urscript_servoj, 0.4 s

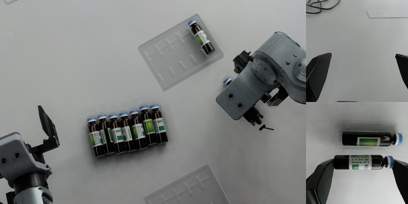R joints -55 -75 58 -8 -6 16 70, 243 -236 31, -2 -1 -100, 97 26 -2, 68. L joints -16 9 6 -21 -8 40 -5, 358 155 71, 94 -10 -32, -10 -99 3, 82. Camera 153 8 848, 17 -8 -98, -44 -90 0
servoj([-0.9554, -1.3061, 1.0124, -0.1353, -0.1017, 0.2759, 1.2260]) # right
rq_move(42) # right
servoj([-0.2839, 0.1588, 0.1112, -0.3733, -0.1391, 0.7031, -0.0858]) # left
rq_move(0) # left

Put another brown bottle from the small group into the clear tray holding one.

servoj([-1.2935, -0.9107, 1.0373, 0.3373, -0.1475, 0.3488, 1.3941]) # right
rq_move(86) # right
